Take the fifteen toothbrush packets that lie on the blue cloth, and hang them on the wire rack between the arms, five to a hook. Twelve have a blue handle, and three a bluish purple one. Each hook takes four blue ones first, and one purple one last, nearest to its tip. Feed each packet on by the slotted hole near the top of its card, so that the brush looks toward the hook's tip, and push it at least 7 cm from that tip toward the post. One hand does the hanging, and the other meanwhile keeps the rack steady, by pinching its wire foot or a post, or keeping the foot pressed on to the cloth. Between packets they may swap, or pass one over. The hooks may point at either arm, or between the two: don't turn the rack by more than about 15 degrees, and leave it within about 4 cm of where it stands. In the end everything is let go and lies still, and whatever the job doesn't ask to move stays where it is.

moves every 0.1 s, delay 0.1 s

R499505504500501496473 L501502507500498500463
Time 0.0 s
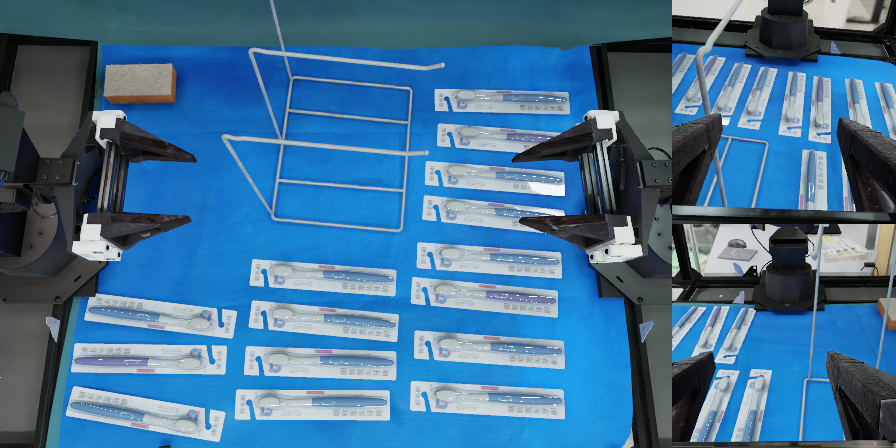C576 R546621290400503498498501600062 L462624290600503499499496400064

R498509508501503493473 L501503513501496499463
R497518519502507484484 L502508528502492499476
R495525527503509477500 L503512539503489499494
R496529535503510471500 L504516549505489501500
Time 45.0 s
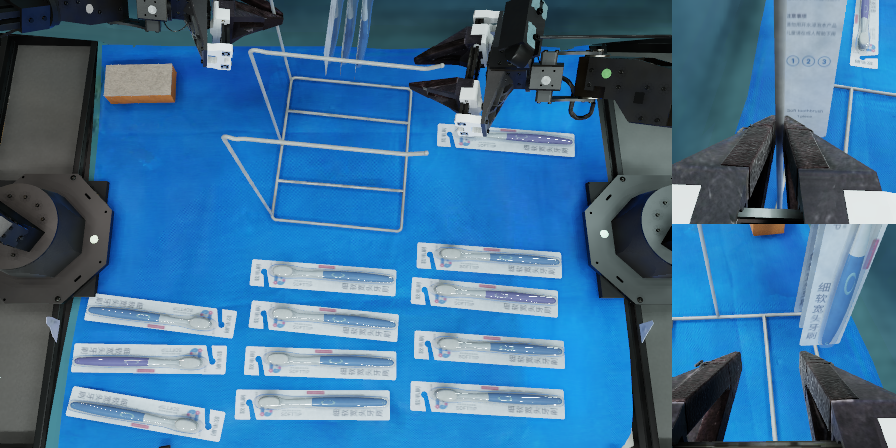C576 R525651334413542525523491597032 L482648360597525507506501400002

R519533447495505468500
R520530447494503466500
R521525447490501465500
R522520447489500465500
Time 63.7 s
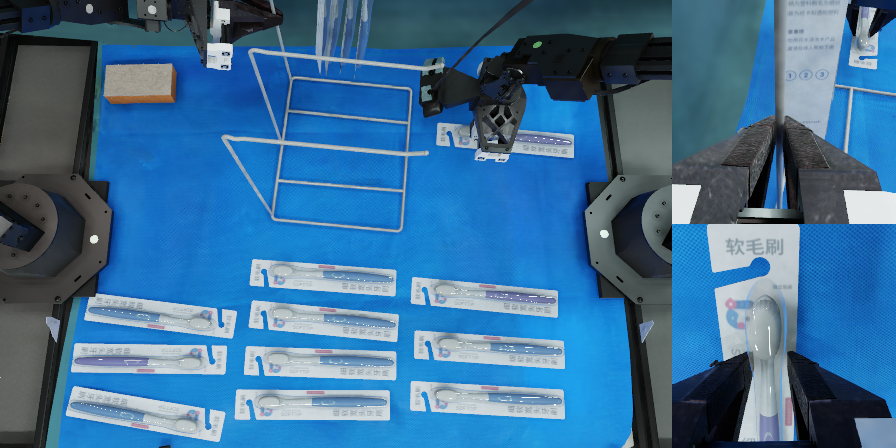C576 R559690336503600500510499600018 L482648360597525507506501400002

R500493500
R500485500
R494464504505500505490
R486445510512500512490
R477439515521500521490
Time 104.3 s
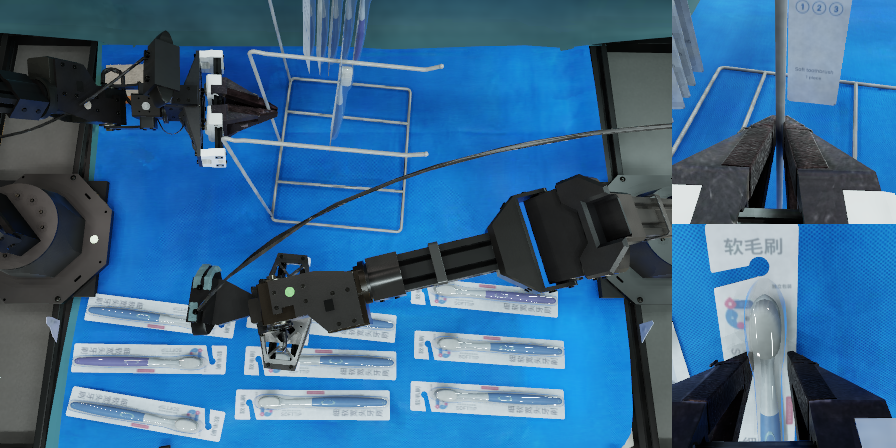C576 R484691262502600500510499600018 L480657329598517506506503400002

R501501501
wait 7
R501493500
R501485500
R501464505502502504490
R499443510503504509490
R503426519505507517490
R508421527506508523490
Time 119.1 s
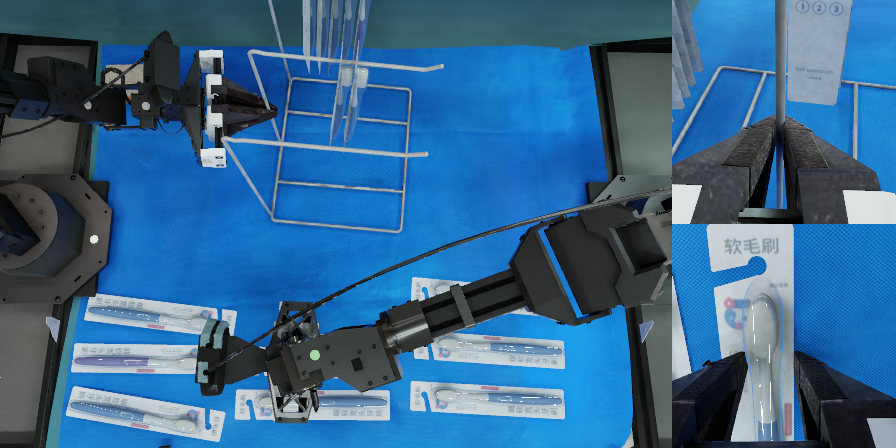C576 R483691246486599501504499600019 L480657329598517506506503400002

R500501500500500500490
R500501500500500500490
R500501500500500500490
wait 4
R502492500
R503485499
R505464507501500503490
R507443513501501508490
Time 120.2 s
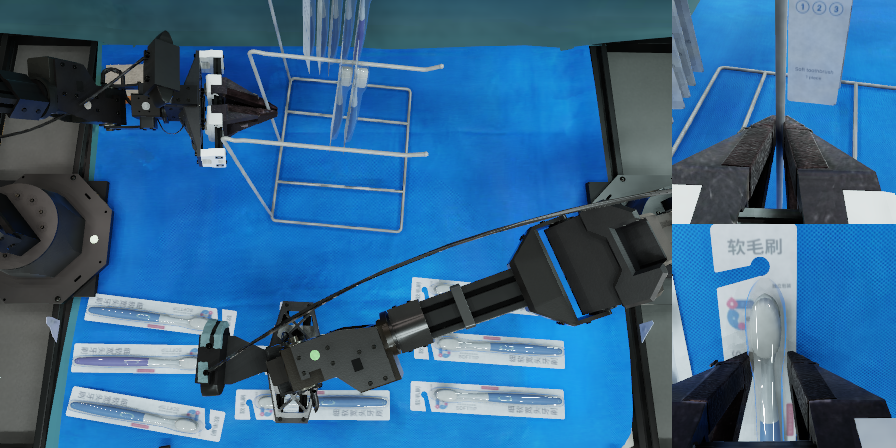C576 R484690247487599502504498600018 L480657329598517506506503400002

R510428526501502515490
R513426537502503519490
R520433546502503522490
R525440553503503523490
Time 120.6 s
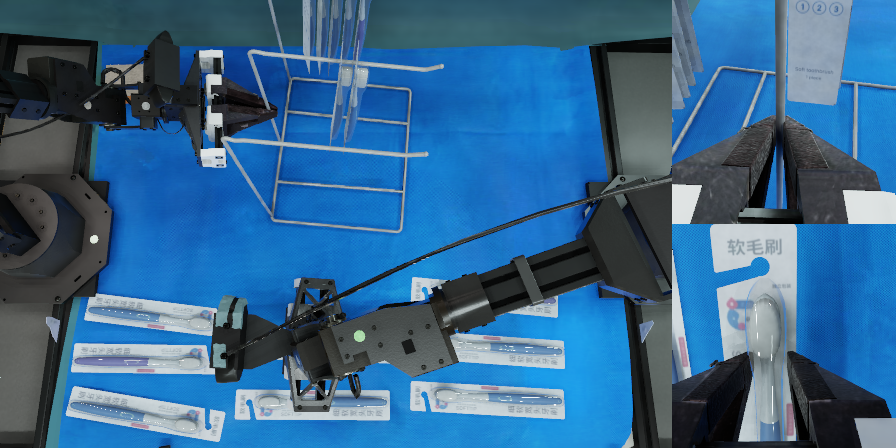C576 R489668256468595505506497600018 L480657329598517506506503400002

R533448554503502525490
R539455553503501525490
R543463553502499526490
R545469554502499526490
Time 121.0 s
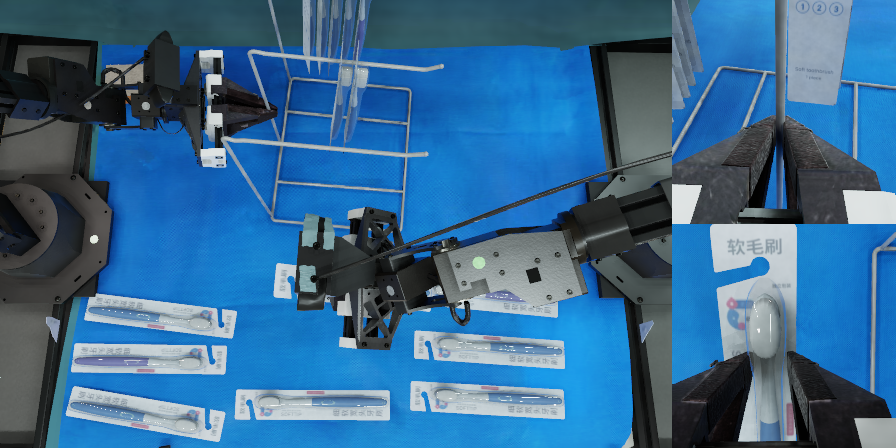C576 R500652274441581507507496600018 L480657329598517506506503400002

R546475556501500527490
R546478557501500528490
R546482557501501529490
R546484556501501529490
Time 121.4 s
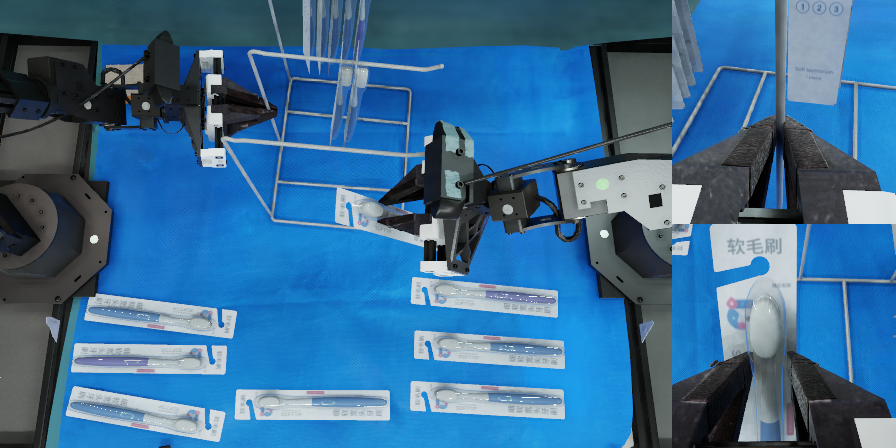C576 R516642295417555508509498600018 L480657329598517506506503400002

R546488551501500528490
R545492547501500526490
R541492541501500524490
R538491537500500523490
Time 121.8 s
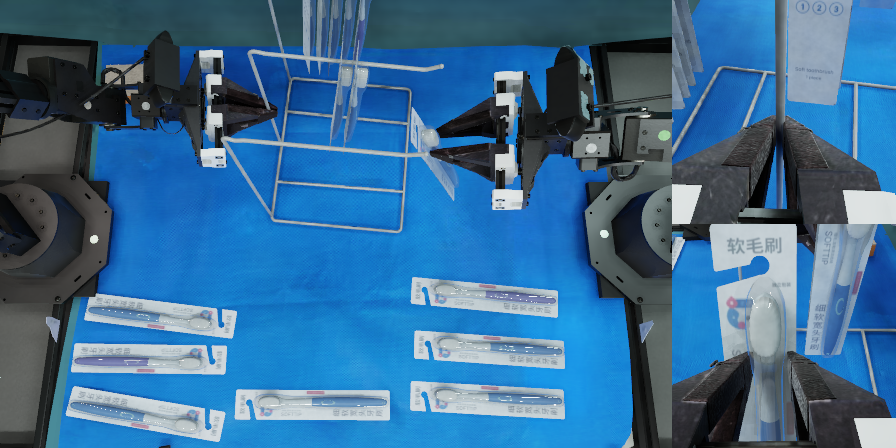C576 R530636313403523509509499600018 L480657329598517506506503400002

R531488531500499522490
R525485527499499522490
R502489516499499514490
R482495508498500507490
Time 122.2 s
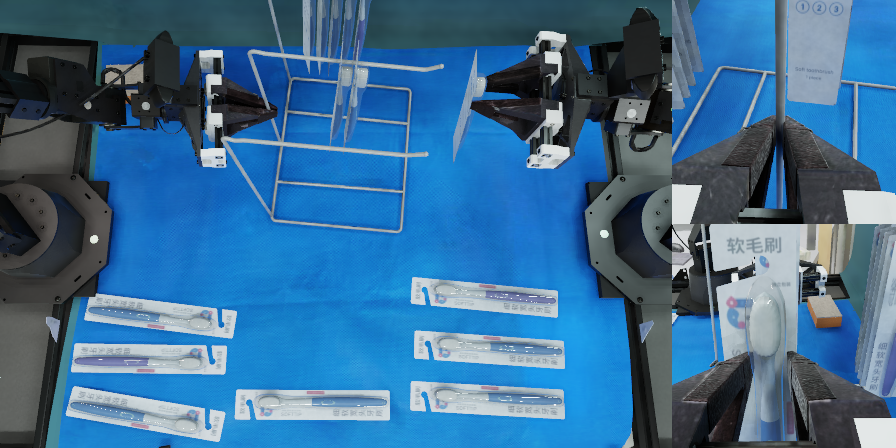C576 R538629323400496509509500600018 L480657329598517506506503400002

R476500502
R480500500
R489502503
R494503503
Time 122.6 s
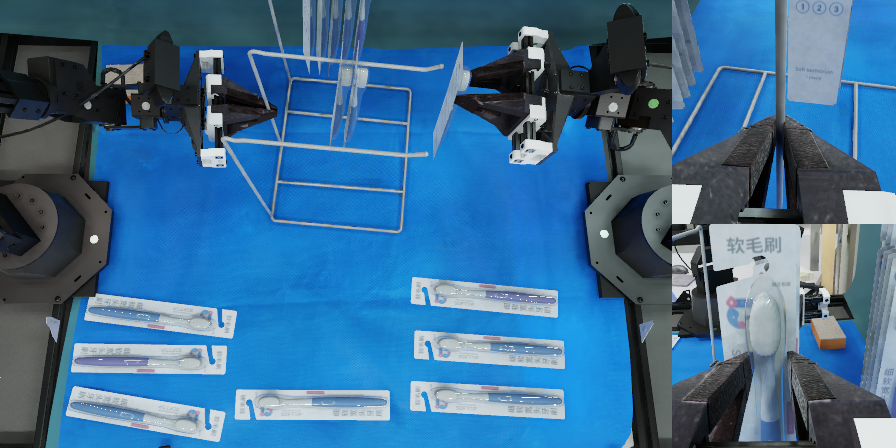C576 R532628322401494508508502600018 L480657329598517506506503400002

R497503504
R497503503
R497503503
R498503503
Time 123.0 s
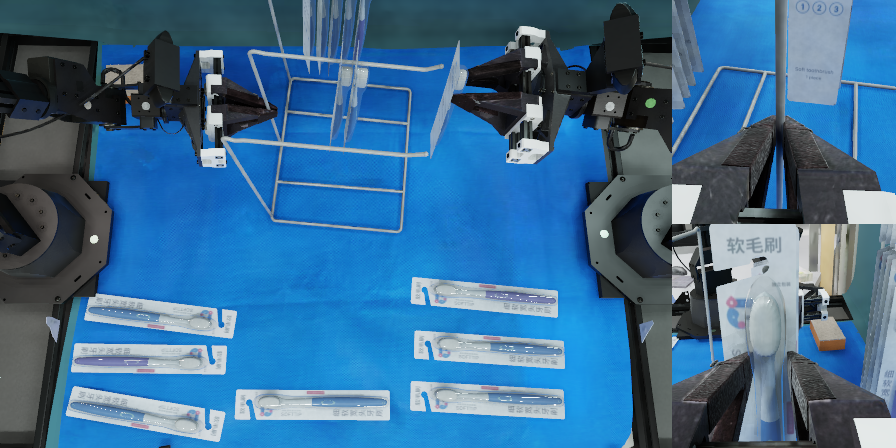C576 R532628322401494508508502600018 L480657329598517506506503400002

R499502502
R499501501
hold
hold
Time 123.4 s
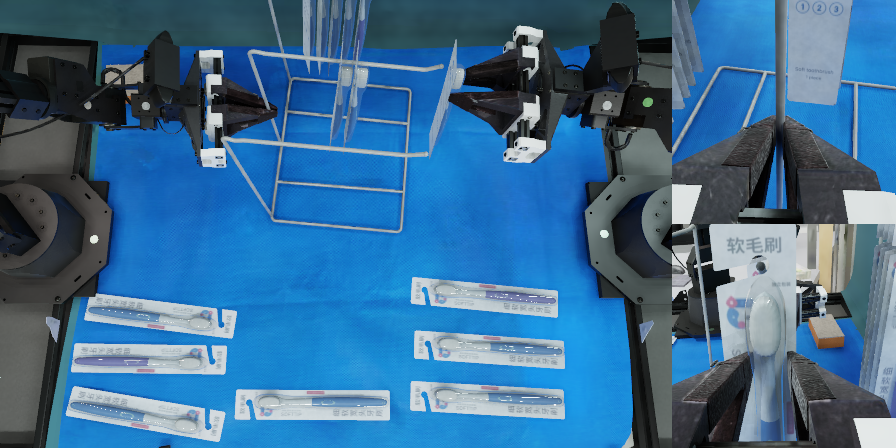C576 R531629323401494509509503600018 L480657329598517506506503400002

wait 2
R498502500
R495502500
R493501500
R492502499
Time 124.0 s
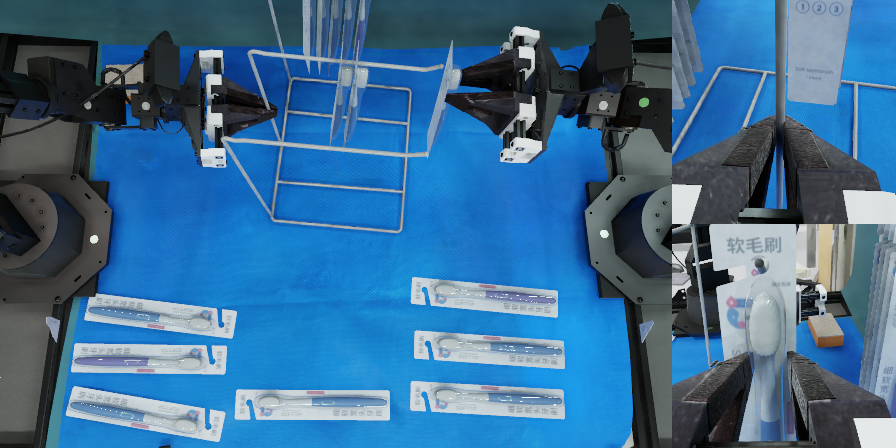C576 R530629323401495509509502600018 L480657329598517506506503400002

R493501500
R494501501
R496500501
R498499500
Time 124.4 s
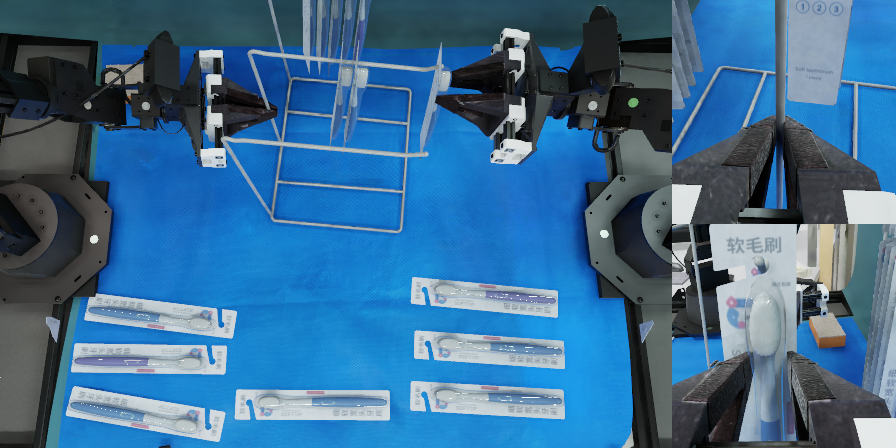C576 R528630323401495509509503600018 L480657329598517506506503400002

hold
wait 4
R500502500
R499503500
R497505500
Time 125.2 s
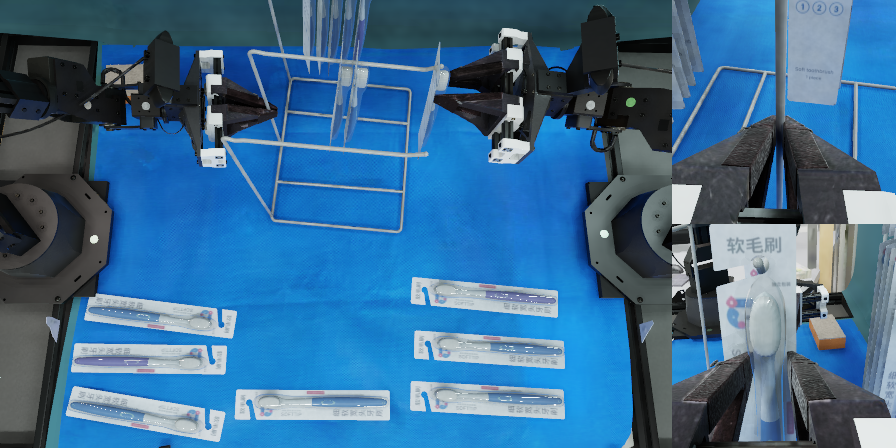C576 R527630323401494509509502600018 L480657329598517506506503400002

R496506500
R495505500
R494506500
R492504501
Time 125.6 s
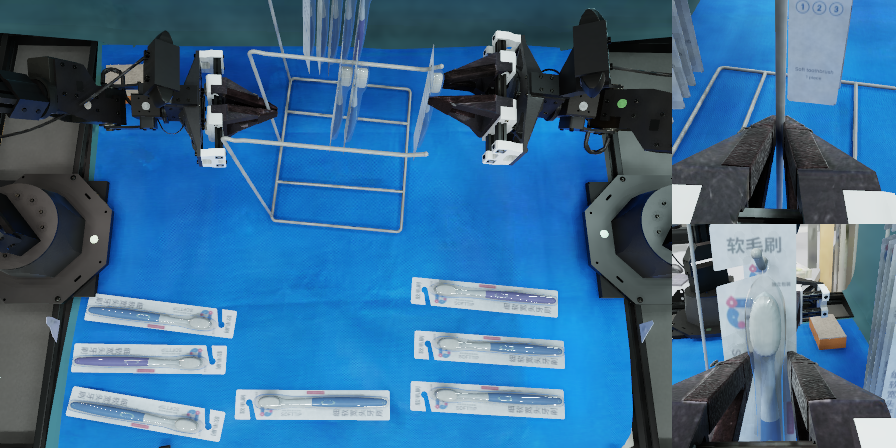C576 R526632323401494509509502600018 L480657329598517506506503400002

R490502501
R483500502
R478500502
R473501503
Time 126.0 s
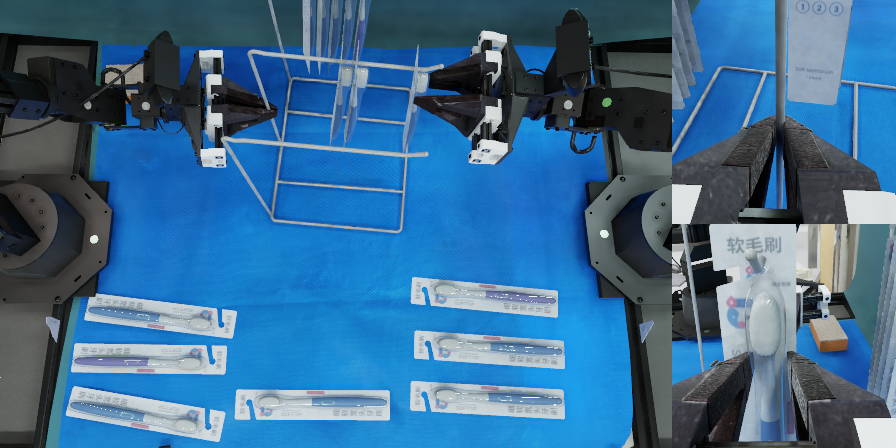C576 R520633324401494509509502600018 L480657329598517506506503400002

R471501503
R472501503
R475500503
R480500502
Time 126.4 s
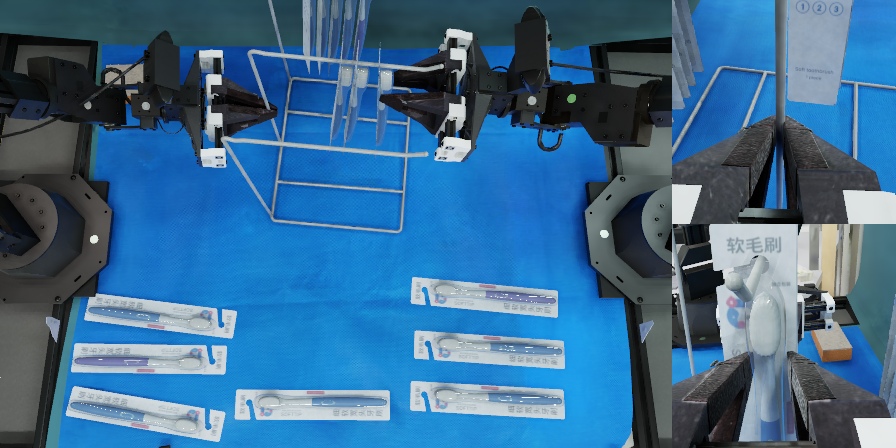C576 R510633325401494509508503600018 L480657329598517506506503400002

R485500502
R492500501
R497500500
hold
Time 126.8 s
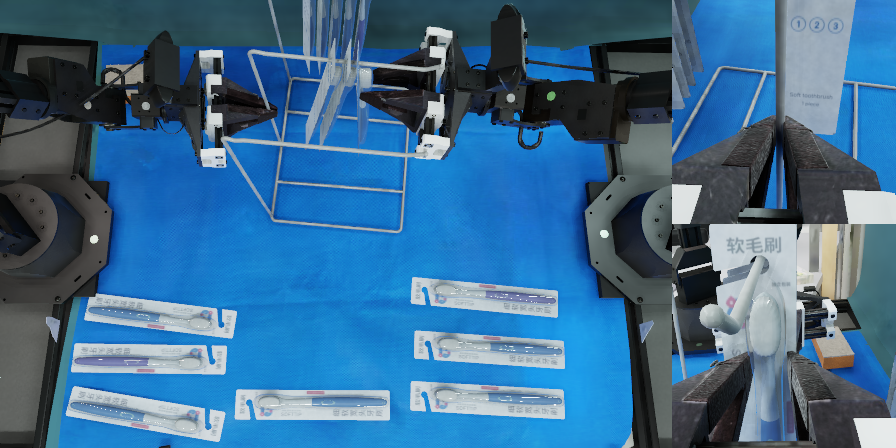C576 R506633325401494509509503600018 L480657329598517506506503400002

hold
hold
hold
hold
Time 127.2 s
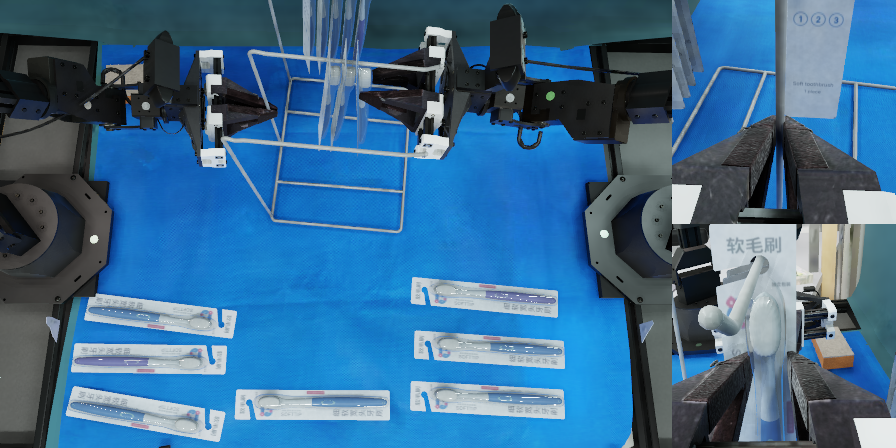C576 R506633325401494509509503600018 L480657329598517506506503400002

R501500500501500499516
R501499500500500499516
R508499499500500500511
R516498499
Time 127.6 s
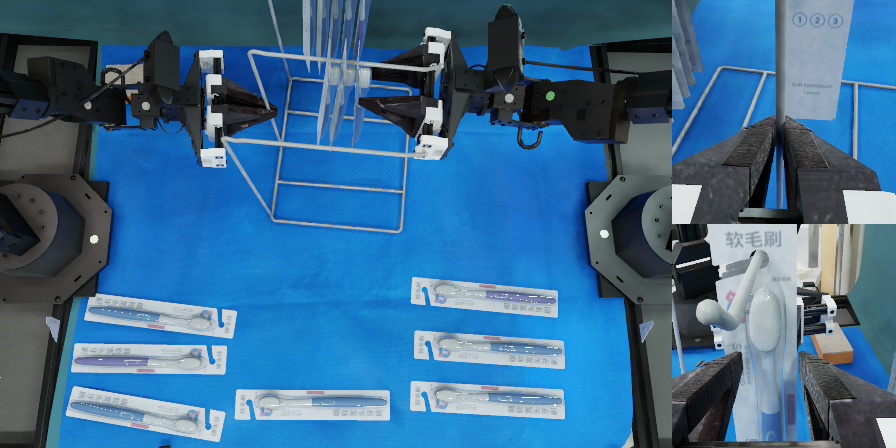C576 R506633325400495509509502600032 L480657329598517506506503400002

R535504495500500499500
R550510493500500497500
R536516475499498487500
R516522458498496479500
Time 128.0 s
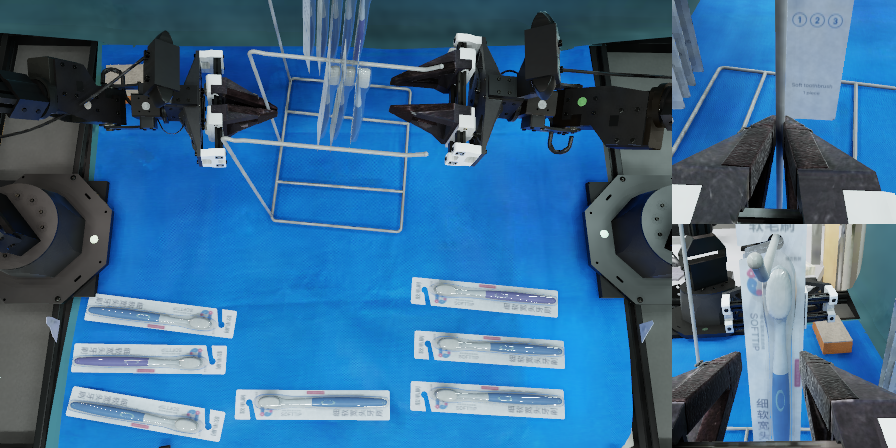C576 R519635322400499508508500600032 L480657329598517506506503400002

R494522443498495474500
R484519440499495473500
R477512440499495473500
R475508440499496473500
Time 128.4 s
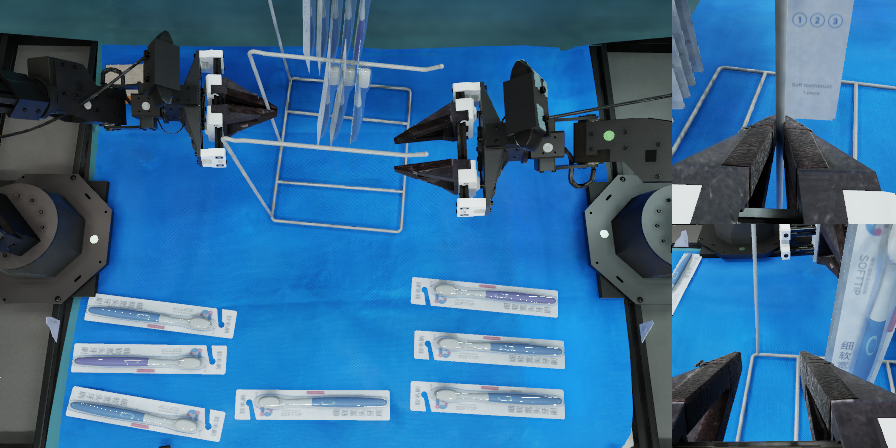C576 R515642301405532501501499600032 L480657329598517506506503400002

R472511441499498473500
R469518441499499471500
R468521441499500472500
R470522441500500473500
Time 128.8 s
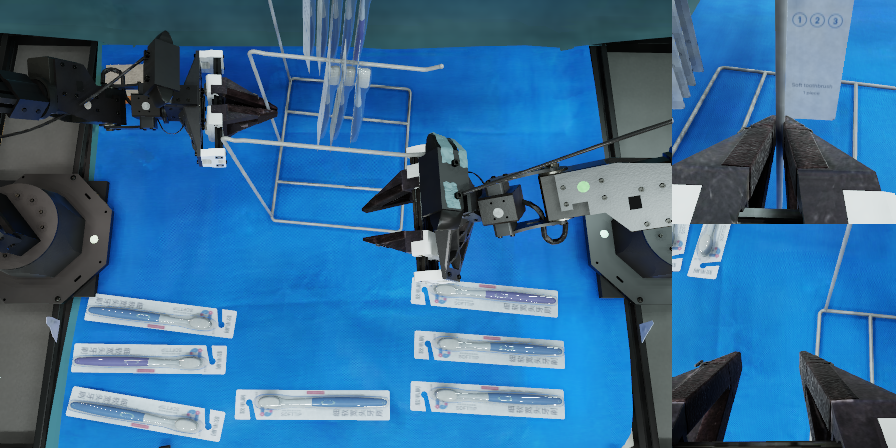C576 R505647280422562499498500600032 L480657329598517506506503400002

R469520441500501475500
R467519441500502476500
R466518442500503478500
R466518441500503479500
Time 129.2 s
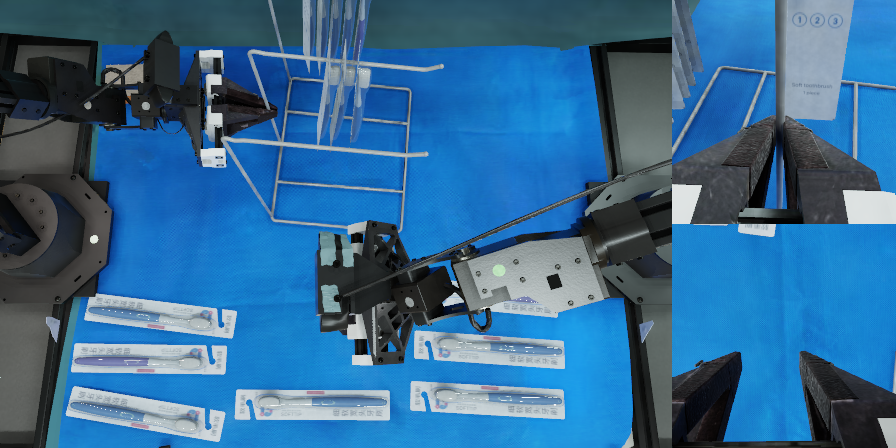C576 R493655259444583500499499600032 L480657329598517506506503400002

R470521443500503480500
R474523444499503481500
R481531449499502483500
R486536454499501485500
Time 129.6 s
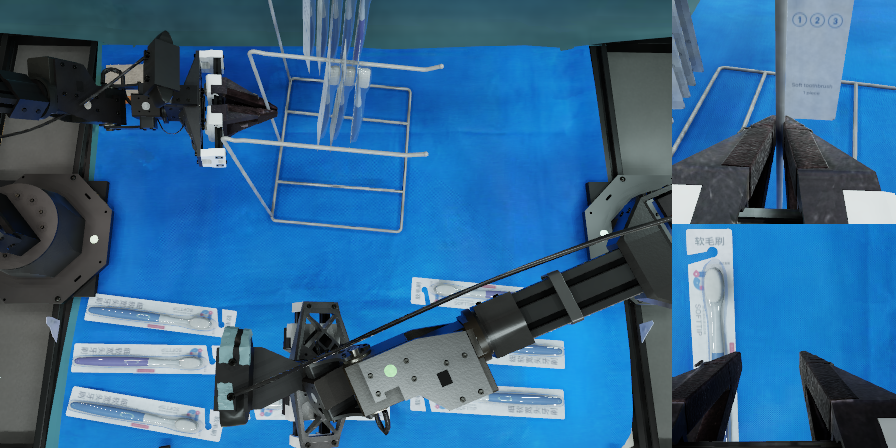C576 R484666239467594502501498600032 L480657329598517506506503400002

R489536470499501490500
R491534484499501495500
R491521495
R492511500
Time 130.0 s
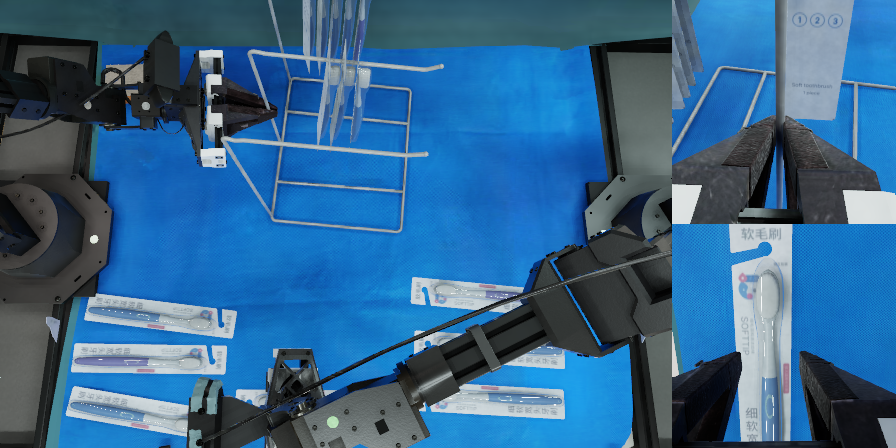C576 R481681231478597502500498600032 L480657329598517506506503400002

R494500502
R495495502
R496492503
R496491503
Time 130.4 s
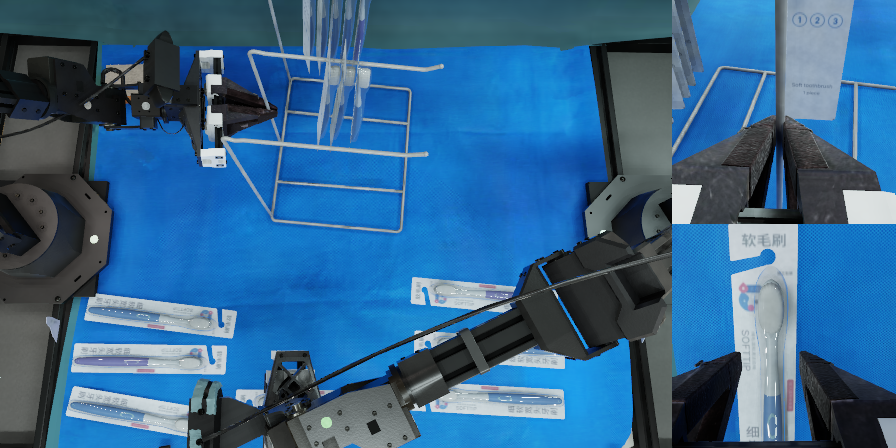C576 R481683230477597501500499600032 L480657329598517506506503400002

R496491503
R496491503
R497492502
R498493502
R498493502
R499494502
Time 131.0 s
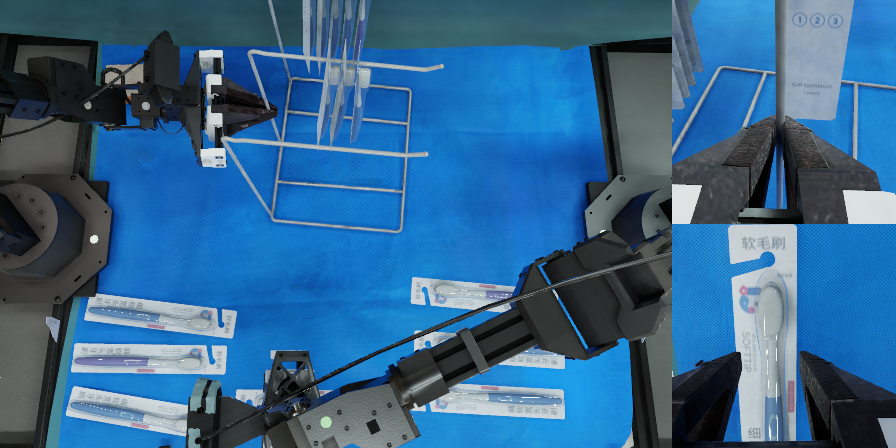C576 R480683231477597501501499600032 L480657329598517506506503400002

R499494501
R499494500
R500496499
R500498499
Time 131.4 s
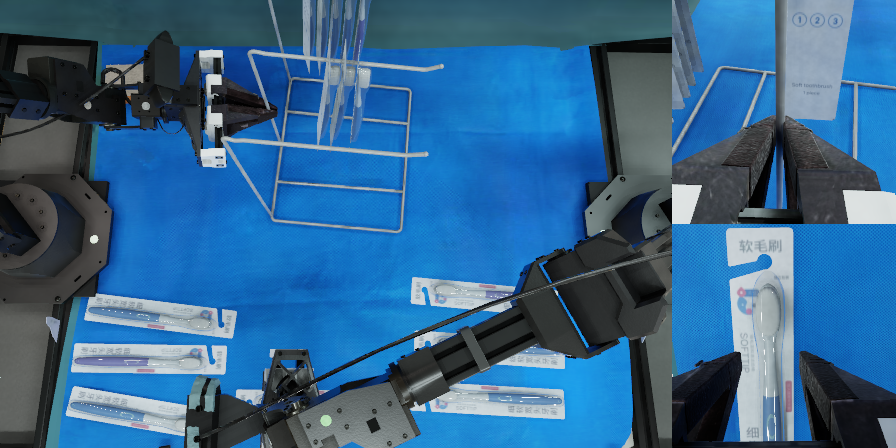C576 R480682231476597501501499600032 L480657329598517506506503400002

hold
hold
R503507500
R507515500499500501500
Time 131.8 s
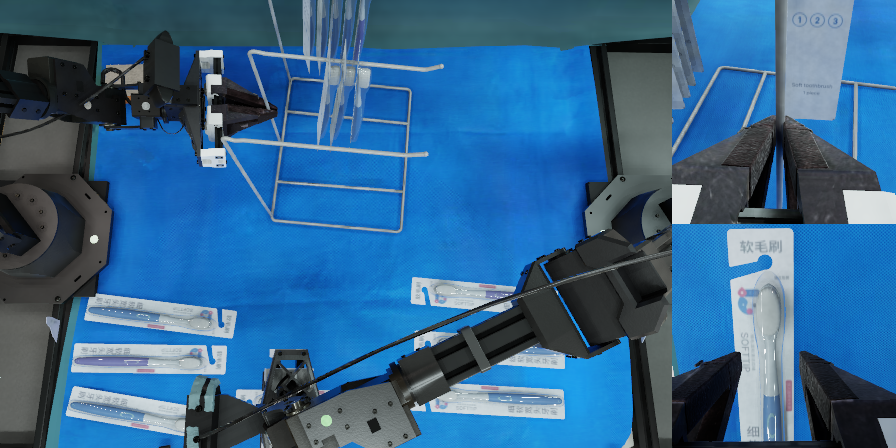C576 R480681231476597501501499600032 L480657329598517506506503400002

R506519501
R503520502
R501517501
R501517501
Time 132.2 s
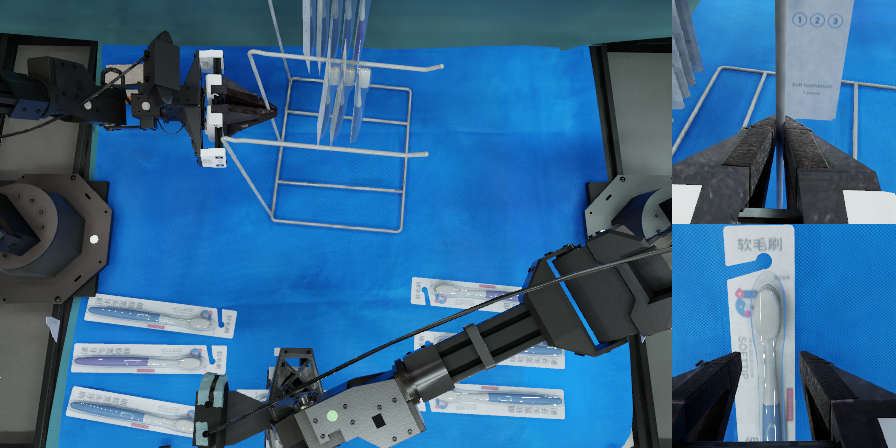C576 R480685231473596499501501600032 L480657329598517506506503400002

R502517502
R503518501
R503519501
R504519502501500497500
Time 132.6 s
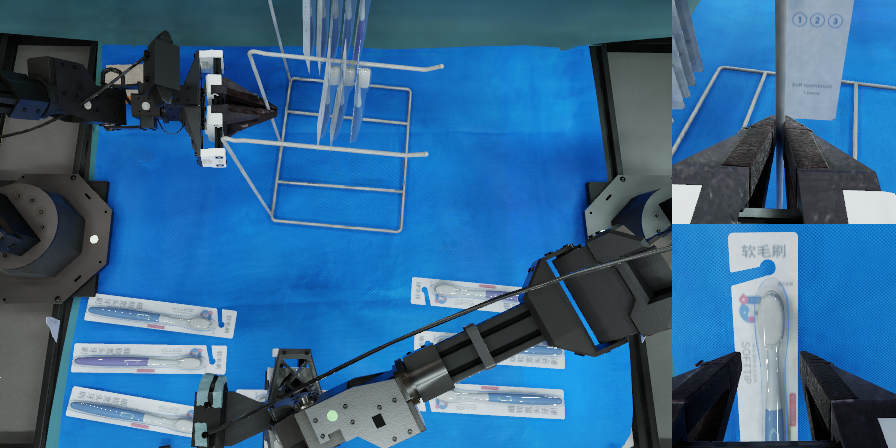C576 R480685231473596499501501600032 L480657329598517506506503400002

R504518502
R504517502501500497500
R504516502501500497500
R504514502
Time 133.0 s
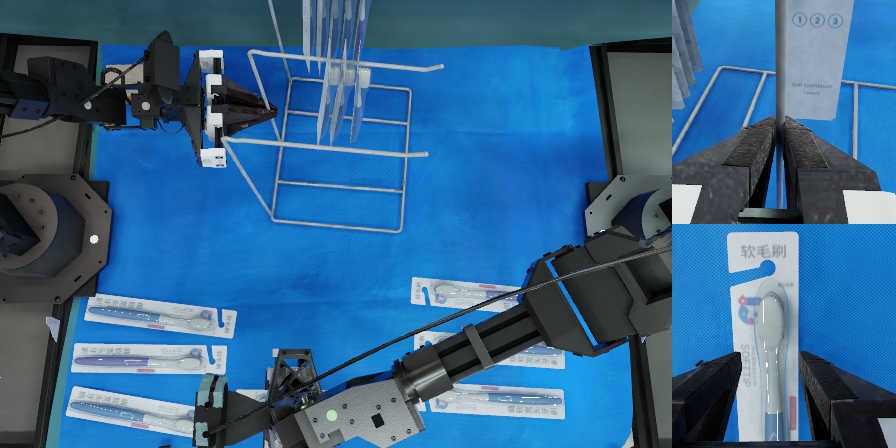C576 R480687231473596499501501600032 L480657329598517506506503400002

R503510502
R501504501
R500503501
hold
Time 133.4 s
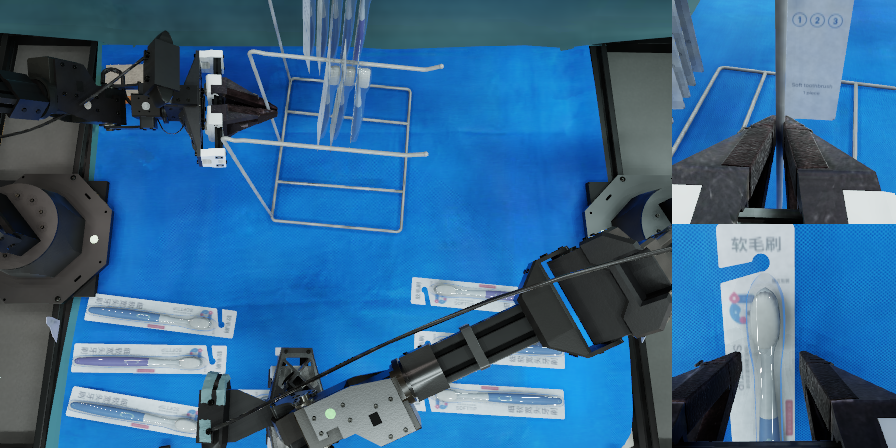C576 R481689231475597500501501600032 L480657329598517506506503400002

hold
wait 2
R500501500501500499500
R500502498
R498500498501500500493
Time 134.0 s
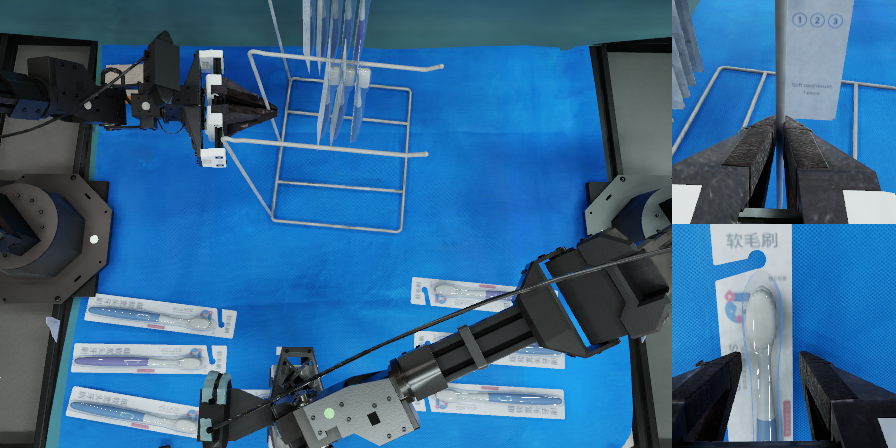C576 R481691231476597501502500600032 L480657329598517506506503400002

R498500497500499500493
R498501498500499501495
R498502499
R498502499
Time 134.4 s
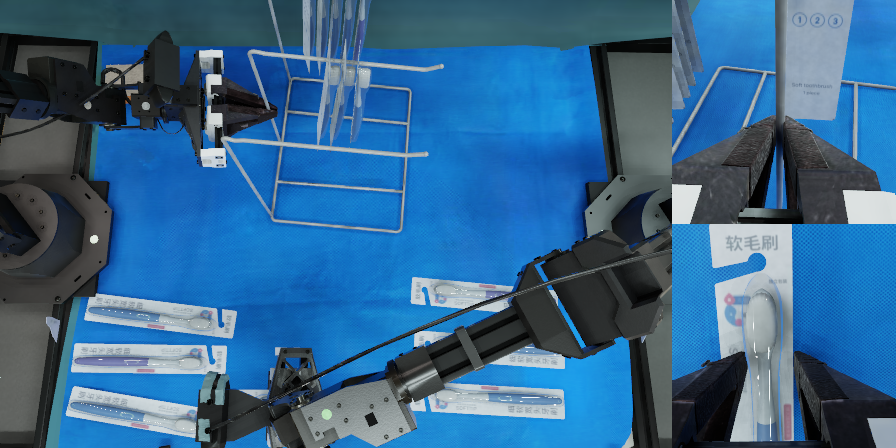C576 R480691231476597500502500600026 L480657329598517506506503400002

R499502499
R500501499
hold
R500501499501500500482
R500500499501500500482
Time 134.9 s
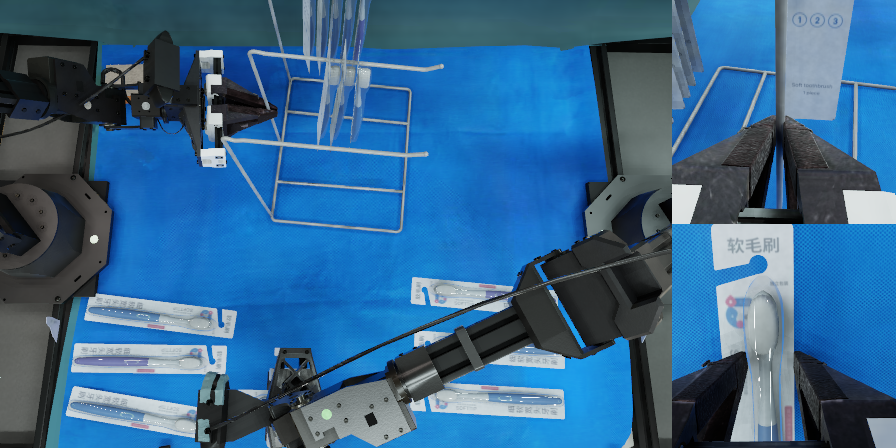C576 R480691231476597501502500600018 L480657329598517506506503400002

R500500499500500500490
R501500499500500500490
R501500499500500500490
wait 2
R503492499
R505484499
R507463509500500503490
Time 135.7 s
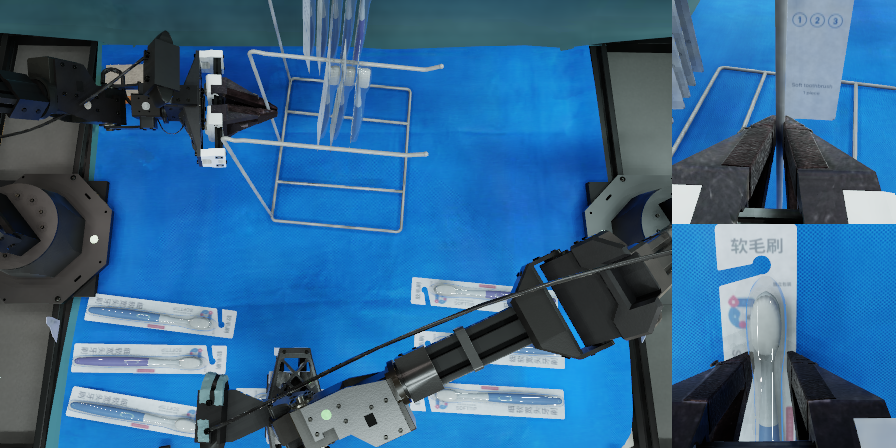C576 R481691231476597501502499600018 L480657329598517506506503400002

R509442518499501507490
R511428532498501513490
R512429546498502517490
R518439558498502518490
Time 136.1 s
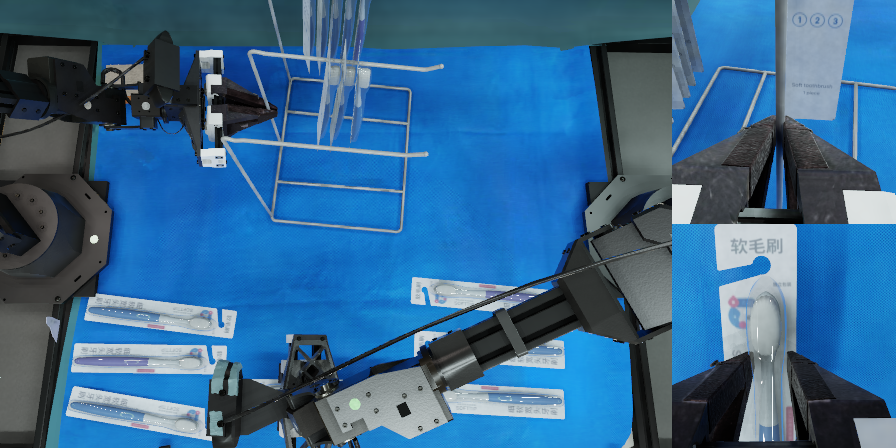C576 R485673239466594501501500600018 L480657329598517506506503400002

R524447563498502519490
R533456562498501520490
R539463559499501520490
R545471557500500520490
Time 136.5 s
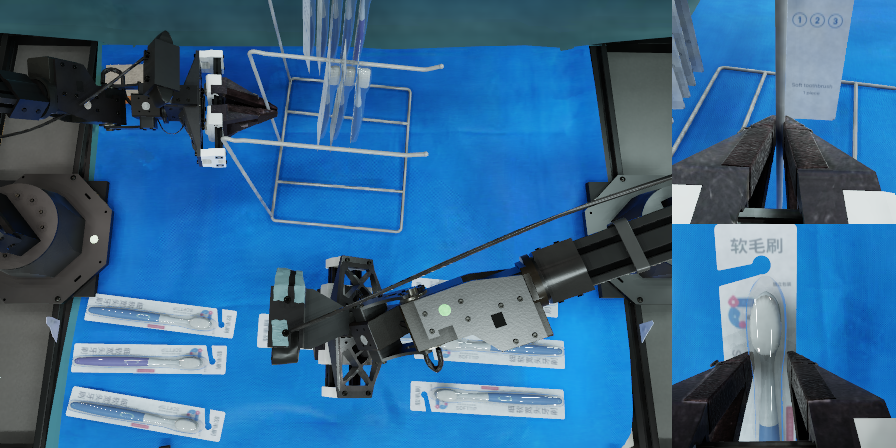C576 R496658261446584499503503600018 L480657329598517506506503400002

R548477557500500521490
R548481558500501523490
R547483559500502525490
R545482559501502527490
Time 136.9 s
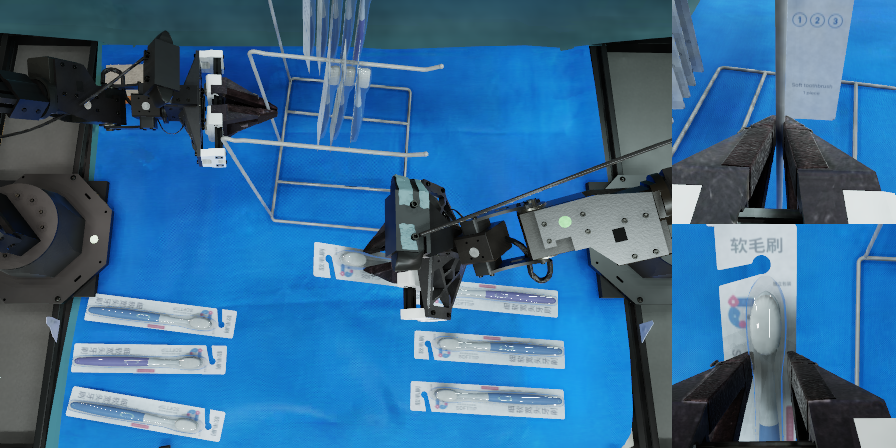C576 R512649281424565500503504600018 L480657329598517506506503400002

R544481560501503529490
R546481558502503529490
R549483555502503529490
R546484552503503527490
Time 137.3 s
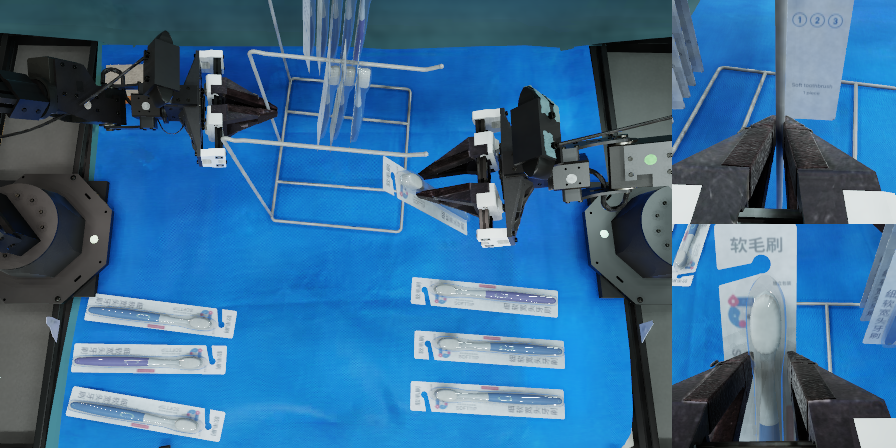C576 R527640302406533504505503600018 L480657329598517506506503400002

R543484551502503526490
R535481546501503524490
R528478542501502522490
R503485526500501514490
